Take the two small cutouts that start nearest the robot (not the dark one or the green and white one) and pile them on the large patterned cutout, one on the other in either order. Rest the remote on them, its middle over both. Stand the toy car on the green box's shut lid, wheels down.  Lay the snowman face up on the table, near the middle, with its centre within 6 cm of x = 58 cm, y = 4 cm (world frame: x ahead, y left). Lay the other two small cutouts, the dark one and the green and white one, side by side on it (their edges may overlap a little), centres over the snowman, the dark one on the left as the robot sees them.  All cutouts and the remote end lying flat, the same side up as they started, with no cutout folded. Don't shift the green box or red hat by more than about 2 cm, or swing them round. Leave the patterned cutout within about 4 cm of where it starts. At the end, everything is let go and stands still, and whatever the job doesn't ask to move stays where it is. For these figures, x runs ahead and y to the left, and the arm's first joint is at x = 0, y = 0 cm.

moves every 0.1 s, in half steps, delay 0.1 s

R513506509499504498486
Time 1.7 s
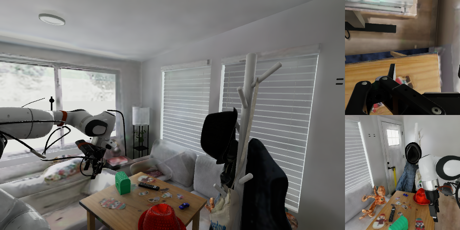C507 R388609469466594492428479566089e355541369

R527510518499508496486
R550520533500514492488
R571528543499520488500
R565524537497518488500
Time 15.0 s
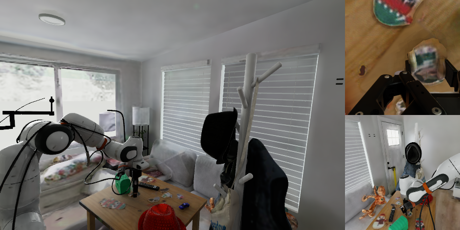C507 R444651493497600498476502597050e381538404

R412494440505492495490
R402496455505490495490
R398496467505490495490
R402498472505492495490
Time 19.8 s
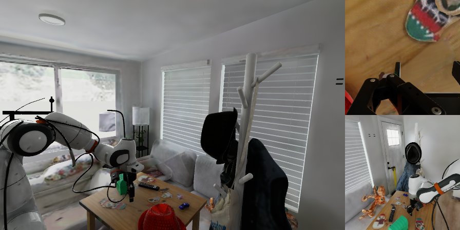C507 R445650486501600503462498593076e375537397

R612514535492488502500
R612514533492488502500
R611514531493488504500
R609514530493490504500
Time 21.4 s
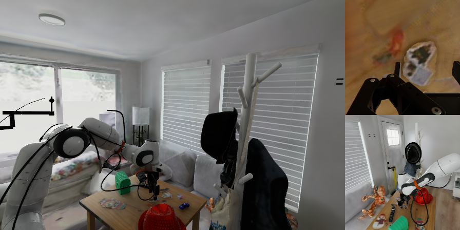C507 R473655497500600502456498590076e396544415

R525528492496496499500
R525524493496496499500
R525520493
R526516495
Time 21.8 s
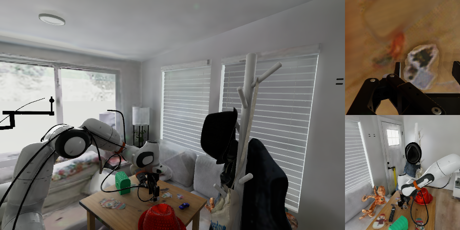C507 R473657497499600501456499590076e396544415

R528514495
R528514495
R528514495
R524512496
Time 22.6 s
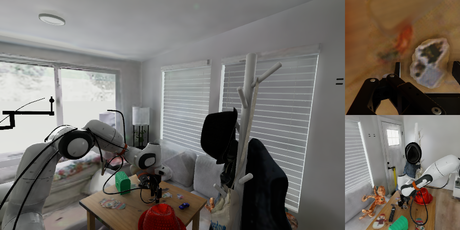C507 R477659496500600499454500589076e398546417

R498496501
R496496501
R496498499
R496498499
R496498499
R496498499
R496498499
R496498499
R496498499
R496498499
R496498499
R495498497
R497498497
R497498497
R497498497
R497500497
R493506498
R491514498500498500500
R494512500
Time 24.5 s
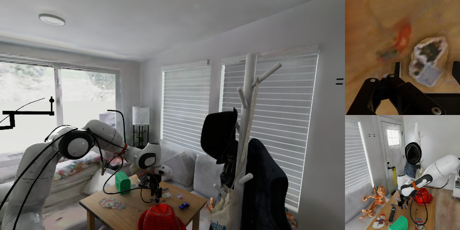C507 R476659497500600499454500589076e398546417

R496510501
R501504504502498499472
R503502503502498499472
R503502503502498499474
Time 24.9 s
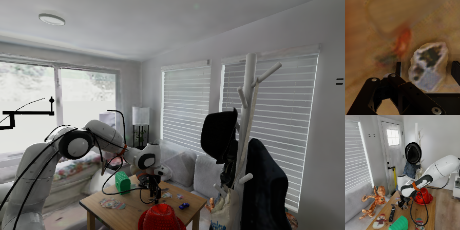C507 R475659497500600499453500589064e398546417

R504508501500500500484
R504512499500500500494
R504512499
R504512499
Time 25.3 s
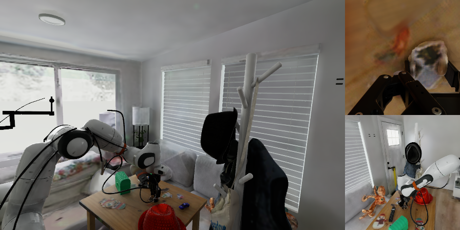C507 R475658497500600500453500588052e397545416

R504512499
R504512499
R504512499
R502512499
R504512499
R502502499
R502492499
R502478499
R502464499
R502456499
R502450499
R502456499
R502464499
R502474499
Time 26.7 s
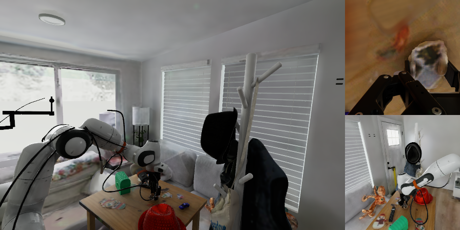C507 R475655497501600500453500588052e397545416

R502478499
R502482499
R502488499
R502494499
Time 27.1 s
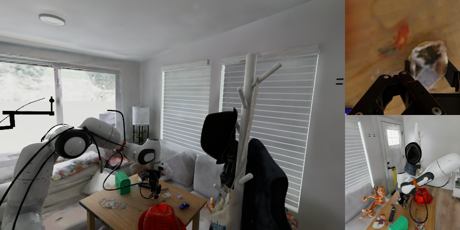C507 R476652497500600500454500589052e396544415

hold
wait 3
R481500497
R465500493
R435498488
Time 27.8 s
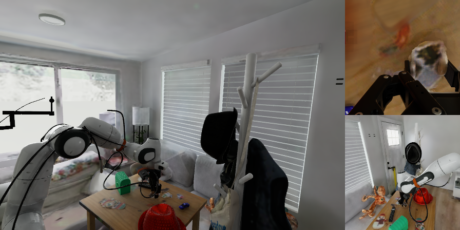C507 R475652496500600499453501588052e395544414

R411496482
R411494482
R404492480
R401492478503504497490
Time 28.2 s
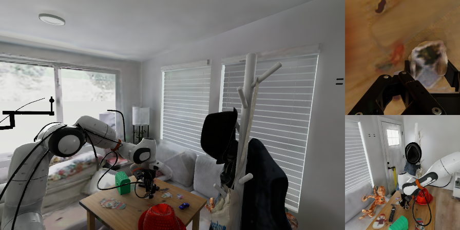C507 R465651494499600498451501587052e390541411

R395494476505504497490
R419498484505506497490
R417498484505506497490
R415498483507506496490
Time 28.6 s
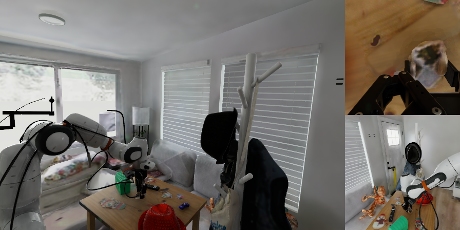C507 R452650491499600497451502587052e383539405

R405498483507506496490
R422498487507506496490
R420498486508506498490
R415498485508506498490
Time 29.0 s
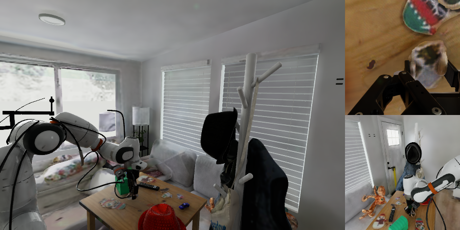C507 R441650488499600496451503587052e377537400

R405500483508506498490
R425500489507506496490
R422500487507506496490
R422500487507508496490
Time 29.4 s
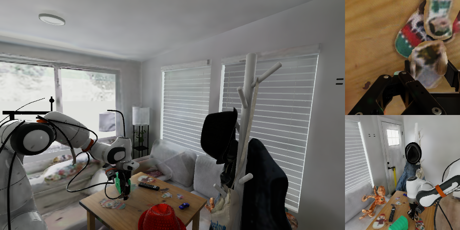C507 R430650486499600496450503587052e371536394

R422502487508508498490
R435502490508506498490
R447508493507506496490
R455514495507506496490
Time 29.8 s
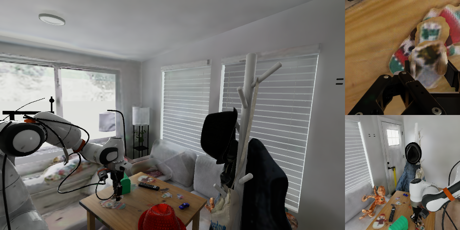C507 R421650483499600496451503587052e367536390

R460518498508506498490
R465518499508506498490
R474514503508506498490
R481514505508506498490
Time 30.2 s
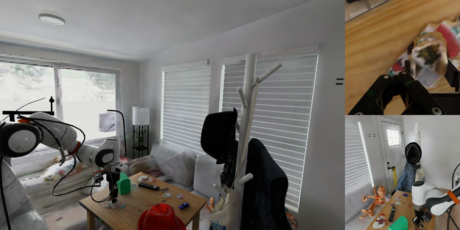C507 R416652482499600496451503587052e365536388

R487516507508506498490
R489518507508506498490
R490520509508506498490
R490520511508506498490
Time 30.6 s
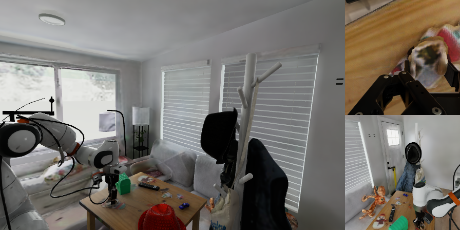C507 R416654482499600497451502587052e365536387

R490516511506506498490
R491512513506506498490
R491508513506506498514
R491508515506506498513
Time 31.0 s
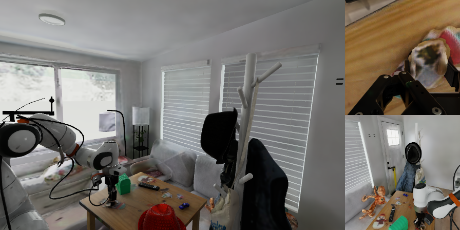C507 R416655481499600497451502587052e365536387

R491508515506506498513
R491508515506506498505
R492506510506506498500
R495504505
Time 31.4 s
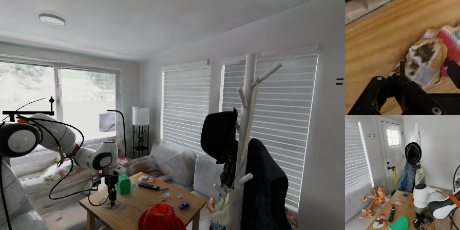C507 R415656483500600499452501588064e365536388

R497502503
hold
hold
hold
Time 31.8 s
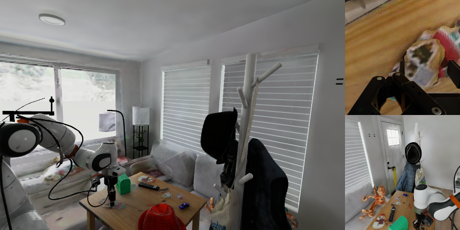C507 R414656483500600500453500589064e364537387

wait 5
R502480499
R504464499
R533458500498508501491
R561456497499518502491
R566466493497518503493
R584480490495522503500
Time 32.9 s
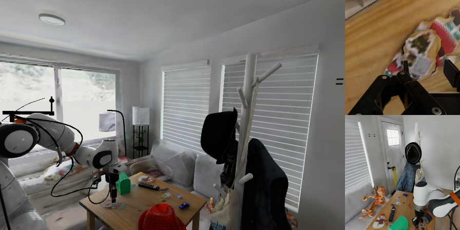C507 R419651484501600503459498591055e364537387

R591492493493526504500
R602500496492528502500
R582504497490520503500
R584506511490522503500
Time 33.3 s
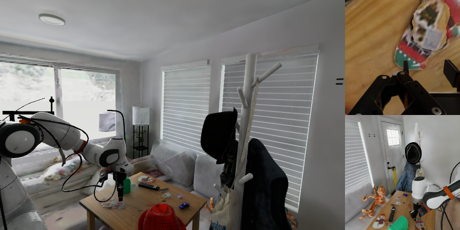C507 R431649484500600504471496596055e367536390

R585506525490526503500
R593504534490532501500
R588506552490532503500
R579508566490532503500
